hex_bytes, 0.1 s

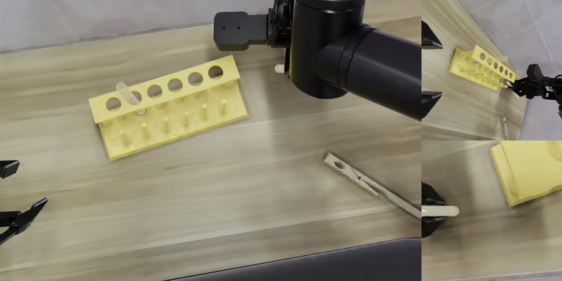R 140 926 322, 5 100 0, 4 0 100, 13. L -245 789 108, 64 57 51, 62 0 -78, 57. Camera 941, 0 98 21, 100 0 0

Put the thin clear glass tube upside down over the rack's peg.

800800800800800800F85800800800800800800759
